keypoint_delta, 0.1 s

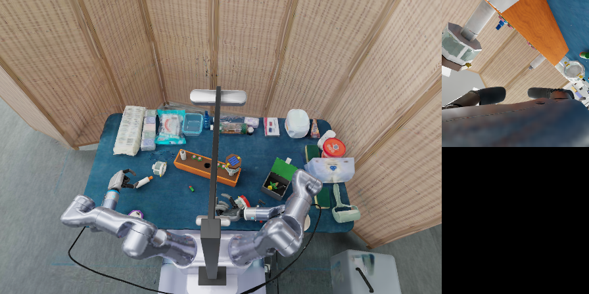R 27 1203 456, -39 -3 92, -68 68 -27, 28, tips -11 100 117, -23 130 134, -28 82 85, -45 82 78, -63 85 73. L -401 1248 561, 76 54 37, -43 0 90, 40, tips -4 89 125, 14 128 148, 16 84 79, 34 89 74, 51 88 66. Camera 1331, 2 85 52, 100 -3 0

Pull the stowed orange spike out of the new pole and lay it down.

R493492497524524508513524503 L496509492482512509493511500t500500500i500500500
